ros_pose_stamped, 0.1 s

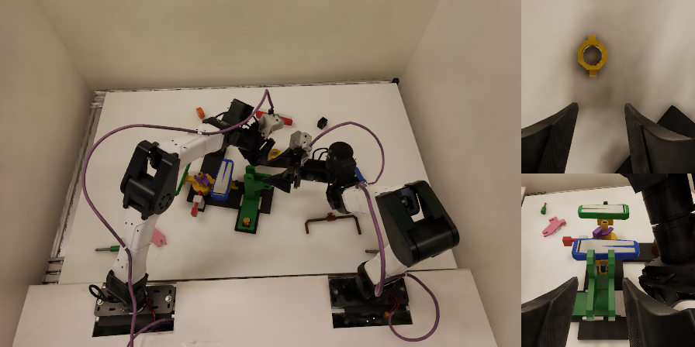R 288 -53 175, 21 98 -1, 98 -21 0, 46. L 421 -41 48, 22 -63 -74, -89 -44 11, 49. Camera -169 -24 945, 51 -1 -86, -4 -100 -1
right_pose: {position: {x: 0.2882, y: -0.0529, z: 0.1749}, orientation: {x: -0.554, y: -0.447, z: -0.544, w: 0.444}}
right_gripper: {position: 0.0455}
left_pose: {position: {x: 0.4208, y: -0.0411, z: 0.0483}, orientation: {x: 0.804, y: -0.475, z: 0.273, w: 0.230}}
left_gripper: {position: 0.0486}

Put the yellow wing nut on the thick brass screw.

right_pose: {position: {x: 0.2882, y: -0.0528, z: 0.1749}, orientation: {x: -0.554, y: -0.447, z: -0.544, w: 0.444}}
right_gripper: {position: 0.0452}
left_pose: {position: {x: 0.4376, y: -0.0558, z: 0.0523}, orientation: {x: 0.794, y: -0.472, z: 0.328, w: 0.197}}
left_gripper: {position: 0.0493}
